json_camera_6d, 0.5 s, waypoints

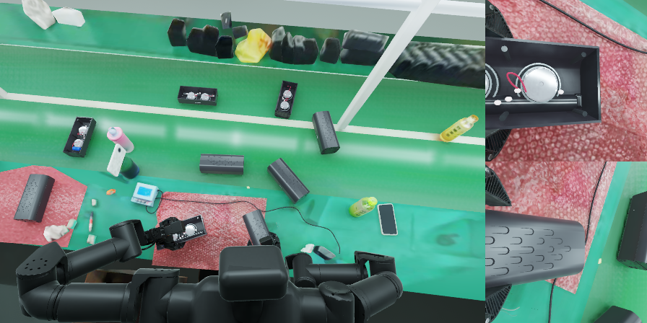R 82 341 1180, -25 -31 92, 93 -33 14, 92. L -278 323 1182, 34 18 92, 32 90 -29, 92. Camera 1280, 0 -40 -92
{"right": {"position": [0.082, 0.341, 1.180], "rotation": [-0.264, -0.891, -0.370, 0.933, -0.333, 0.137], "gripper": 0.092}, "left": {"position": [-0.278, 0.323, 1.182], "rotation": [0.883, -0.396, -0.250, 0.322, 0.901, -0.291], "gripper": 0.092}}

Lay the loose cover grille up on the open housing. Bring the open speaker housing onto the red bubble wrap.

{"right": {"position": [0.005, 0.330, 1.168], "rotation": [-0.465, -0.779, -0.420, 0.768, -0.591, 0.246], "gripper": 0.073}, "left": {"position": [-0.278, 0.342, 1.212], "rotation": [0.881, -0.403, -0.247, 0.325, 0.896, -0.303], "gripper": 0.108}}
